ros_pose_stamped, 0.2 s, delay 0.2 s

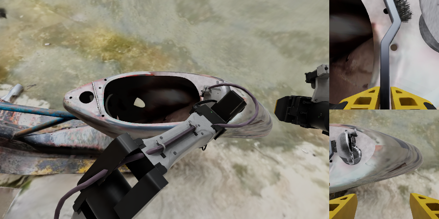R 314 -369 767, 63 -10 -77, -17 -99 0, 53. L 394 -188 588, 58 -15 -80, -24 -97 1, 9. Camera 108 -7 1168, 47 -7 -88, -7 -100 4
right_pose: {position: {x: 0.3136, y: -0.3695, z: 0.7669}, orientation: {x: 0.938, y: -0.081, z: 0.336, w: 0.026}}
right_gripper: {position: 0.0533}
left_pose: {position: {x: 0.3940, y: -0.1880, z: 0.5883}, orientation: {x: 0.942, y: -0.113, z: 0.314, w: 0.042}}
left_gripper: {position: 0.0090}

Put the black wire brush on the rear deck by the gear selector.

right_pose: {position: {x: 0.3136, y: -0.3695, z: 0.7669}, orientation: {x: 0.938, y: -0.080, z: 0.336, w: 0.026}}
right_gripper: {position: 0.0539}
left_pose: {position: {x: 0.3946, y: -0.1852, z: 0.5874}, orientation: {x: 0.942, y: -0.114, z: 0.315, w: 0.034}}
left_gripper: {position: 0.0266}
